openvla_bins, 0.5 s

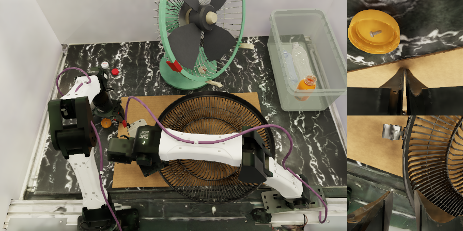R -57 160 864, -3 16 99, 89 -45 10, 28. L -202 22 1071, 15 50 85, 32 -84 44, 0. Camera 942, -5 -50 -86

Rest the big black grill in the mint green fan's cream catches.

130 131 145 128 128 128 83 128 128 128 128 128 128 0
